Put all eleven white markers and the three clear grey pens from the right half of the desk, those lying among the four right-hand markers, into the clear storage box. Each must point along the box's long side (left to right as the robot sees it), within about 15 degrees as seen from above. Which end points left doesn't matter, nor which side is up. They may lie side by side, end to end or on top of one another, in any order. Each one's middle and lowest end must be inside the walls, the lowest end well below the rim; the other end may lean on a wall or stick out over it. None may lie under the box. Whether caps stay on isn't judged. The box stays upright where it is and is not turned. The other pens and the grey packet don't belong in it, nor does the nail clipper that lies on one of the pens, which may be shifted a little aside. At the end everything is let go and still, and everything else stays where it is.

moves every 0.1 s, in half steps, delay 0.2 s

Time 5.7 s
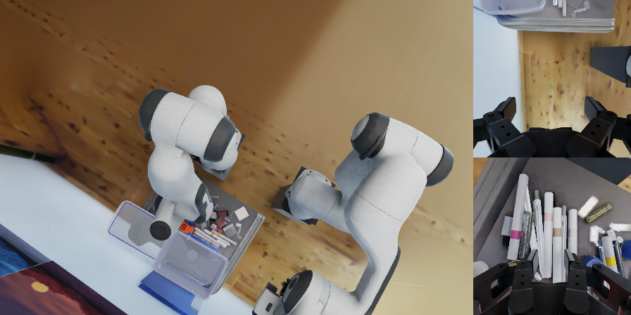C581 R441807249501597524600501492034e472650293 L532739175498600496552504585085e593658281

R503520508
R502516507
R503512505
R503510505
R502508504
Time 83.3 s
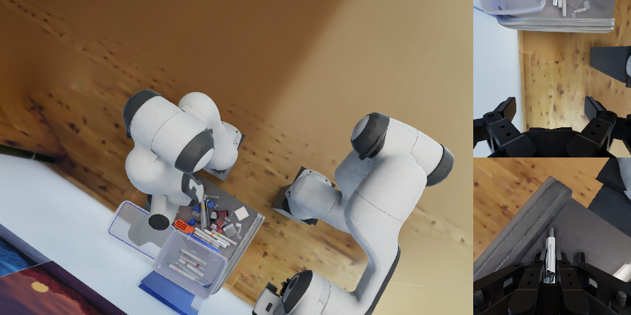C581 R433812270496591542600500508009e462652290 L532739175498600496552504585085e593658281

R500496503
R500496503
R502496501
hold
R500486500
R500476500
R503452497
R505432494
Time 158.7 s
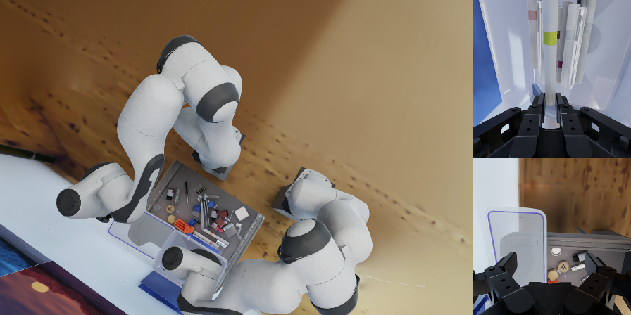C581 R395762250500600500549500587085e478651320 L462797178513592464546527585013e545663214

L482504493489500501490
L482504493487500499490
L484504494487500499490
L483504496490500499490
L483504496490500499490
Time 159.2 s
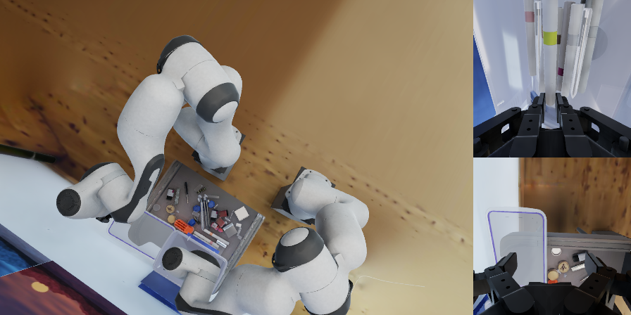C581 R395762250500600500549500587085e478651320 L461801177513592463546527585013e542666210

L484502494490500499490
L486498495490500499514
L487494497490500499506
L486488498489500501506
L486486498489500501500
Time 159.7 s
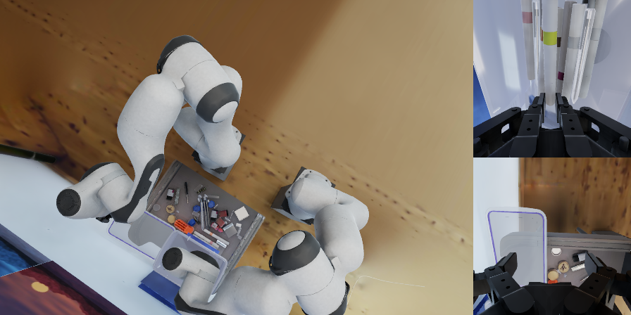C581 R395762250500600500549500587085e478651320 L461804177513592464546527585022e541668209

L486486498489500501500
L489488501490500499500
L493490499493500499500
L498494499
L503496497
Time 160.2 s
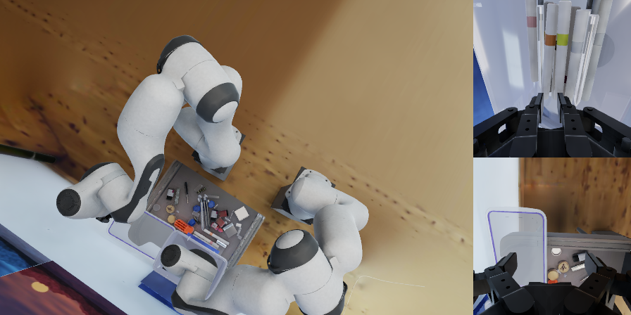C581 R395762250500600500549500587085e478651320 L459803177513591460546530584019e540668209

L505498494
L505498497
L504496498
L502496501
L502496501
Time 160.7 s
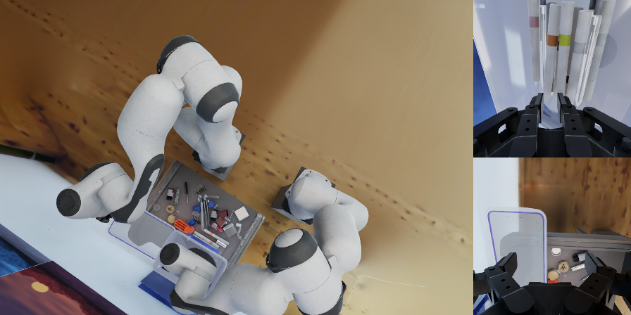C581 R395762250500600500549500587085e478651320 L459803176513590459545531584019e540668210

L502496501
L502496501
L502496501
L502496501
L502496501
L502496501
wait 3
L503500503
L504502501
L504502501
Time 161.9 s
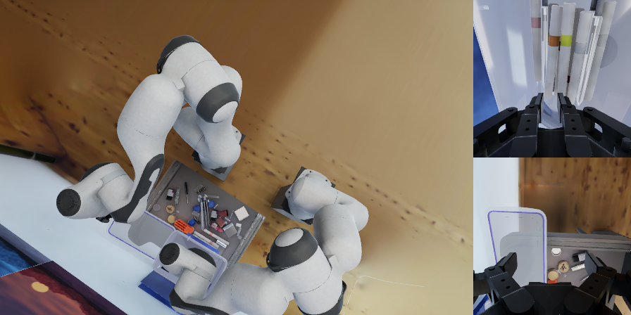C581 R395762250500600500549500587085e478651320 L459802176513590459545531583019e540668210

L506490505
L506478511
L510444519
L515414529
L527394548503502500500
L541386565
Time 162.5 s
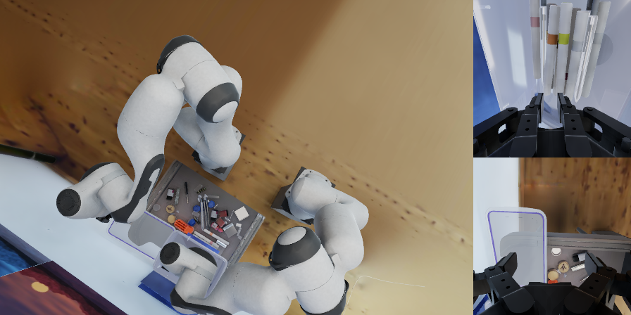C581 R395762250500600500549500587085e478651320 L459798178513591460545531584019e543665214

L552416580501504498500
L557448587
L557478590503502500500
L551498590
L546504588507502501500
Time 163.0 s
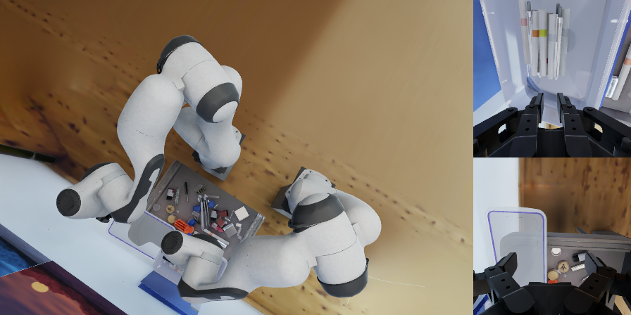C581 R395762250500600500549500587085e478651320 L466784193512591461546529584019e551655232

L540506585507502501500
L527518585507502501500
L516528583
L506536582506502502500
L496530565506500502500
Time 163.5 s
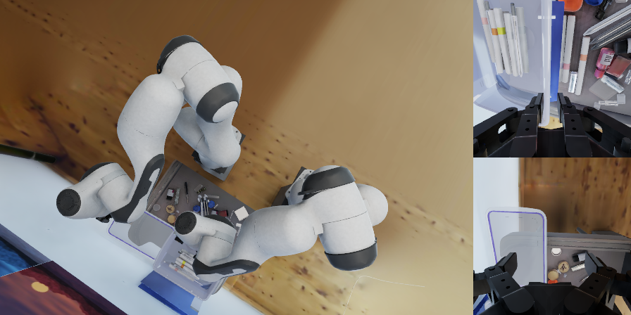C581 R395762250500600500549500587085e478651320 L474787208513592464548526584019e554652244

L492536549505498504500
L487542536505498504500
L484550531507498504500
L481554534510498504500
L480552533513498503500
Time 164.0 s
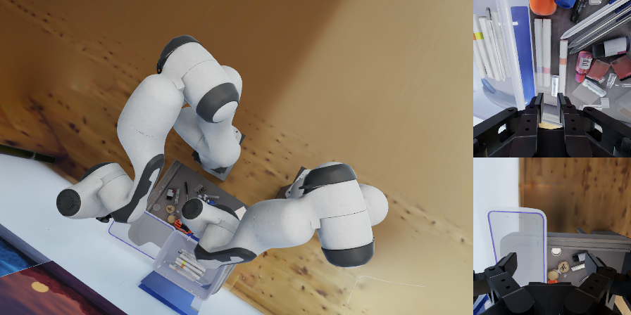C581 R395762250500600500549500587085e478651320 L477792214512592462549528583019e553652243

L479546530511498502500
L479536524510498501500
L477530517509498502500
L475528513507496504500
L475528510506496502500
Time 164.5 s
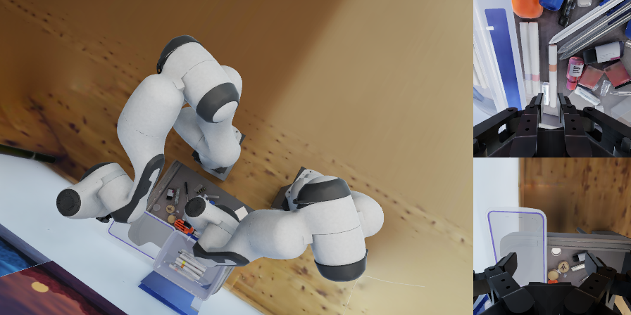C581 R395762250500600500549500587085e478651320 L478798217512593464549526583019e550654237

L475530510506496502500
L474528512506498502500
L473524513506498502500
L471518515506498502500
L470514513506496502500
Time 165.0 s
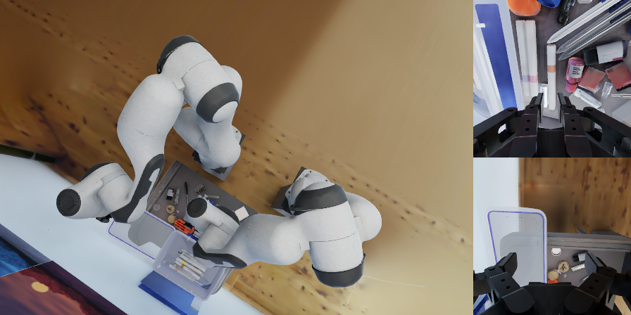C581 R395762250500600500549500587085e478651320 L478801216512593464549526583019e549655234

L471512512506496502500
L471512512506496502500
L477514512507498501500
L485514511
L495512506
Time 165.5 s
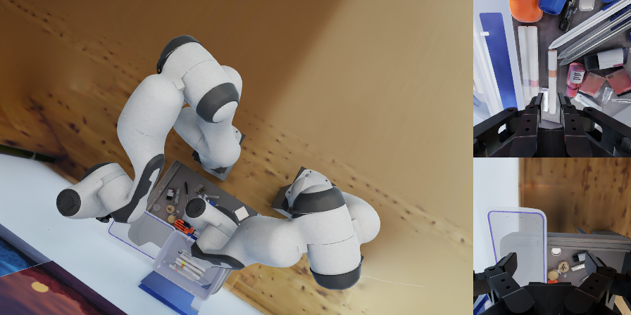C581 R395762250500600500549500587085e478651320 L475801217510593466548525584019e548656232

L500506503
hold
L503494497
L502492494
L503492497
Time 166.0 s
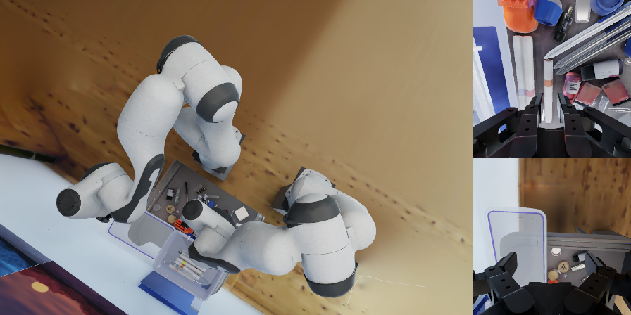C581 R395762250500600500549500587085e478651320 L474803218511594469547522585019e546657229

L503492497
L503494497
L503494497
L501494498
L501494498
L500504494496502502500
L498514490
L499524489
L502532491
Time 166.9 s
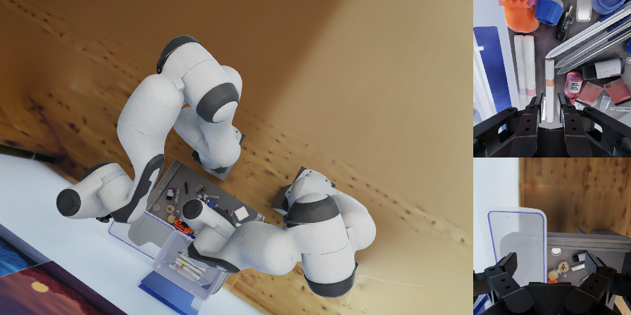C581 R395762250500600500549500587085e478651320 L474803217511594466549525584019e546657228

L505538494
L506542500504498498500
L505544504507498498500
L503544505507496498500
L500540506510496498500
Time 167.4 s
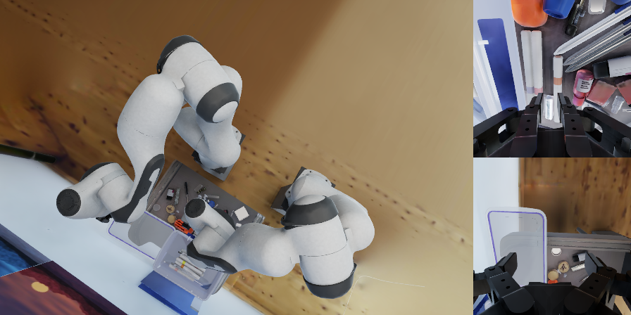C581 R395762250500600500549500587085e478651320 L475805214509592463549529582019e545658227

L498538506510498498500
L496532505508498499500
L495530506507498498500
L495528509508498499500
L495526509508498499500
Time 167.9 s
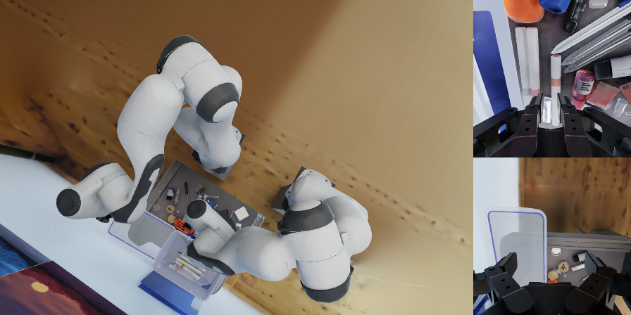C581 R395762250500600500549500587085e478651320 L476807214510592463549528583019e543659225

L495524509507498498500
L495524509507498498500
L496522507507498498500
L498518506506498500500
L497512503
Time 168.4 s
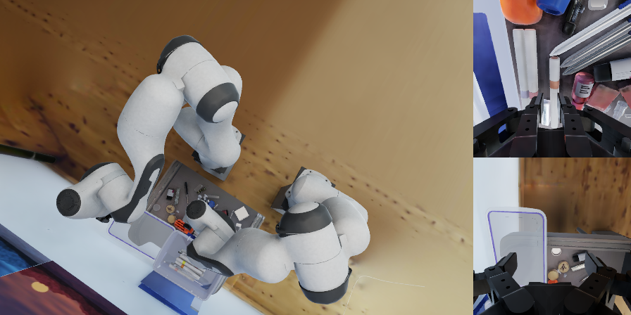C581 R395762250500600500549500587085e478651320 L475809214511593465549526583019e542660223

hold
hold
L502494501
L502494501
L503494500
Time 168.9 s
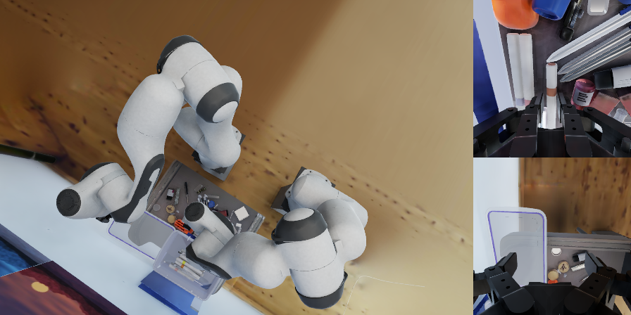C581 R395762250500600500549500587085e478651320 L475811215511594467548524584019e540662221

L503494500
L503494500
L503494500
L503494500
L503494500
L503494500499500502481
L503494500499500502481
L503494500499500502483
L504496498500500500488
L503496497500500500488
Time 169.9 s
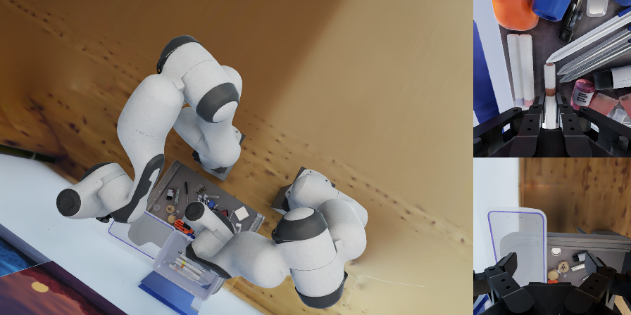C581 R395762250500600500549500587085e478651320 L474811215511594467548525584011e541662221

L503496497500500500488
hold
hold
hold
hold
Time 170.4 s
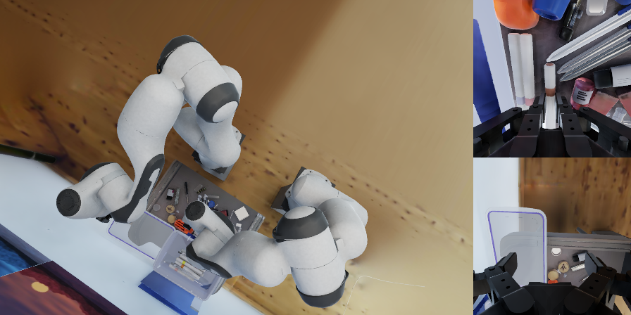C581 R395762250500600500549500587085e478651320 L475811215510593466548525584011e541661222

L504492498
L507482495
L510464498
L514448499
L509424502503502497490
L503404505504504495490
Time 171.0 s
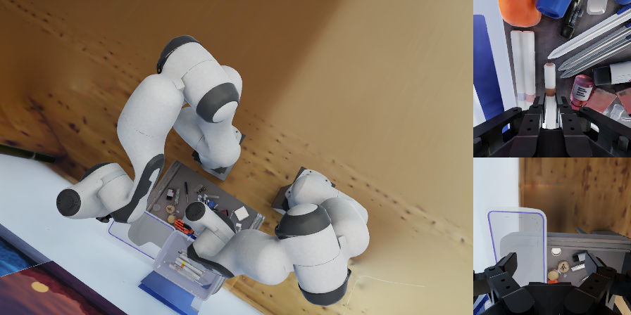C581 R395762250500600500549500587085e478651320 L475806216511594468546524585011e545658228

L492388503508504494490
L483380498509506492490
L485400492507506492490
L488424492504506493490
L494456498504504493490
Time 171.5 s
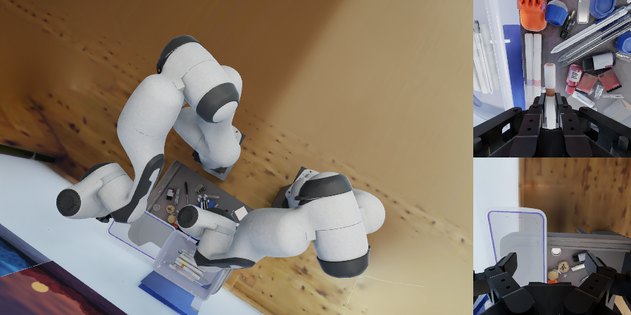C581 R395762250500600500549500587085e478651320 L473788217513596473547518587011e553653243

L497482503507504492490
L498496506507502492490
L496500507508502494490
L496500507508502494490
L495500509508502494490
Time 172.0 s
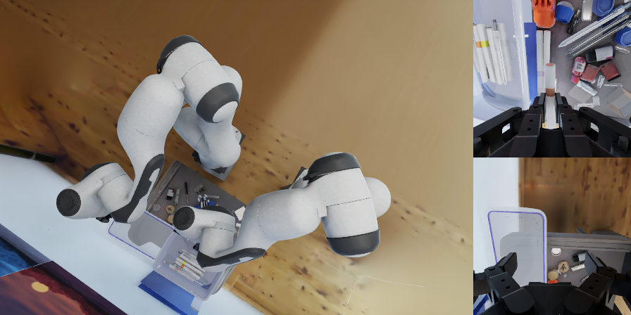C581 R395762250500600500549500587085e478651320 L473784216513595472547519586011e556651250

L493500508507502495490
L492502506505502497490
L493504505
L495508506
L496508505
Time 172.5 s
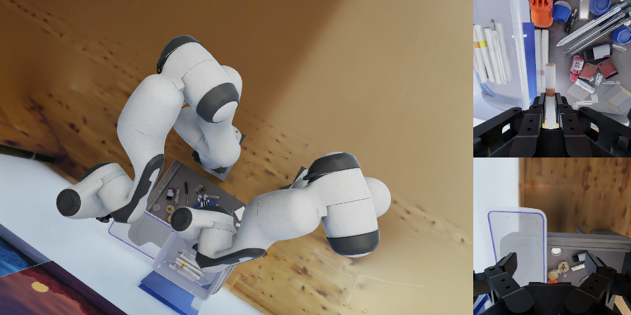C581 R395762250500600500549500587085e478651320 L473783216515595473549516586011e556651250

L497508503
L499504502
hold
hold
L500496497
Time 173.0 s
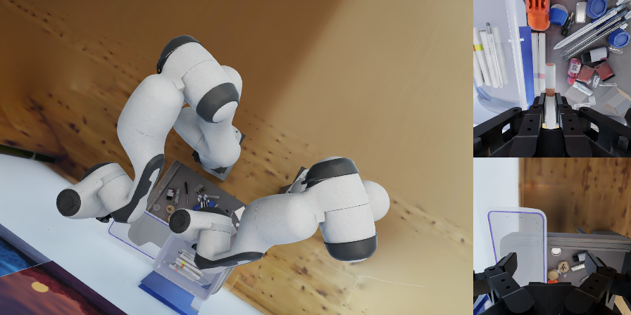C581 R395762250500600500549500587085e478651320 L472785217516596476548513586011e555652248

L501496496
L503498497
L503498497
L503498497
L503498497
L503498497
L493496486
L486496477501500498490
L466494457505500497490
L448496438510500495490
L440504437514498496490
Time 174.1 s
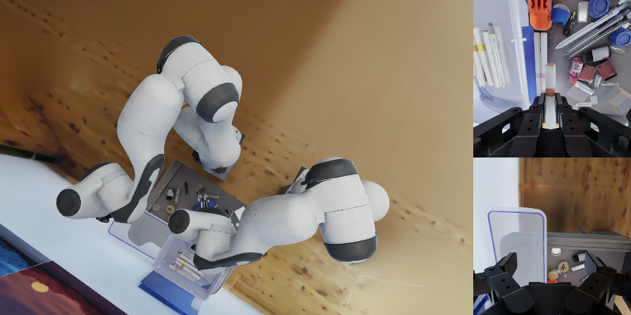C581 R395762250500600500549500587085e478651320 L471783215516595474549515586011e554652245

L432512435518498495490
L429518435521498494490
L425518434522500493490
L437518453518500495490
L439532455517500496490
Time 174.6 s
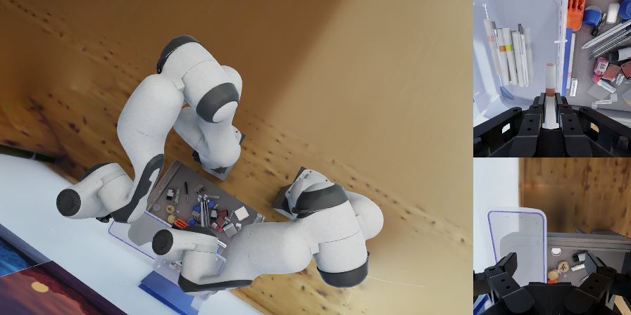C581 R395762250500600500549500587085e478651320 L462781201519596479549509587011e549656231

L437544456515500495490
L437550456514502493490
L448568471511502496490
L461580487508502497490
L476582500505502497490
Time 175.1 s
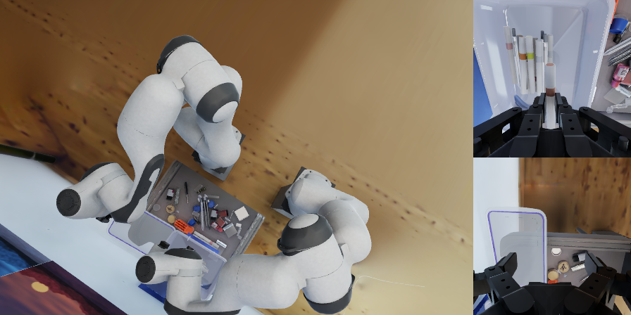C581 R395762250500600500549500587085e478651320 L453786191522597487548501587011e542664215

L481572507
L481554507
L479544506
L479536503498496506490
L479534503498496506490
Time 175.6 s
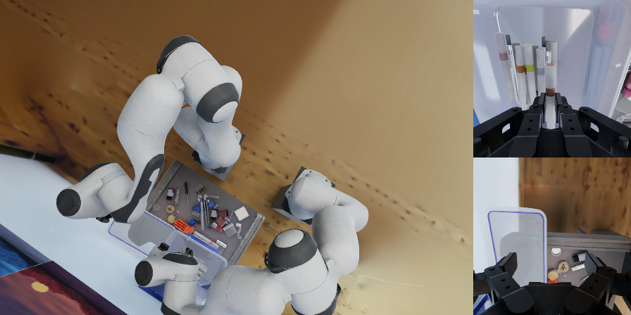C581 R395762250500600500549500587085e478651320 L453796191525596490550497586011e538670209

L480534504498496506490
L482536505499496504490
L482532505
L482530505
L482530505
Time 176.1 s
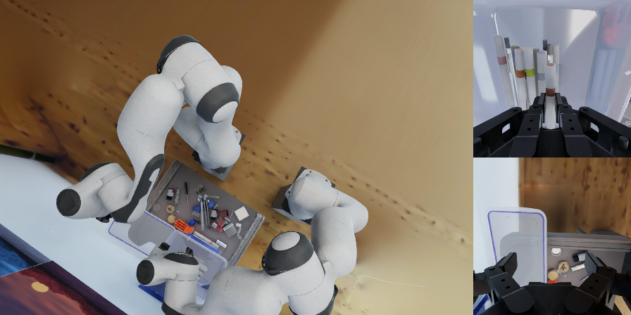C581 R395762250500600500549500587085e478651320 L453799191524597490550497587011e536672208

L480526504496496505514
L480522504496496505505
L480518504497496503505
L480516504
L480516504
